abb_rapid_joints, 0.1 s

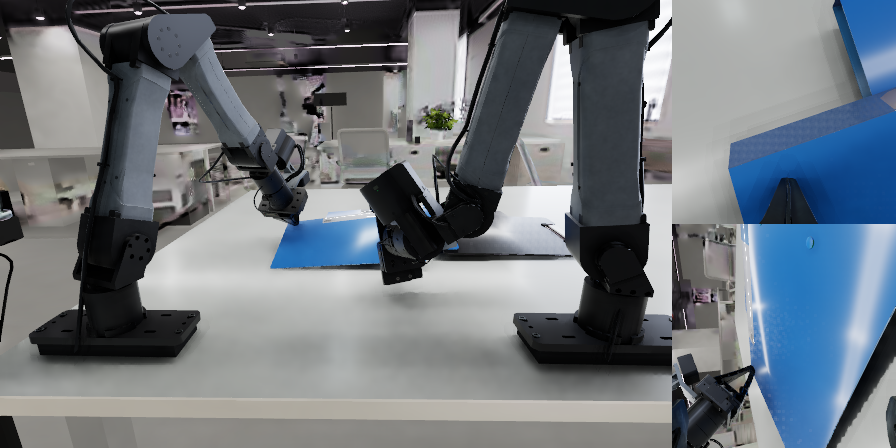R joints 75 98 21 41 59 115, 217 -58 75, 94 18 -30, -27 -17 -95, 98. L joints -21 110 58 4 -2 -3, 441 146 45, 64 -21 -74, -31 -95 0, 0. Camera -414 -10 284, 96 6 -28, 6 -100 -2
T_ROB_R: MoveAbsJ [75.0,98.0,21.0,41.0,59.1,115.2], vmax, fine, tool0;
T_ROB_R: g_MoveTo 98.2;
T_ROB_L: MoveAbsJ [-21.5,109.6,58.1,3.6,-2.3,-2.6], vmax, fine, tool0;
T_ROB_L: g_MoveTo 0.0;

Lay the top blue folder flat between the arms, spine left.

T_ROB_L: MoveAbsJ [-21.5,111.0,56.5,3.1,-2.7,-2.9], vmax, fine, tool0;
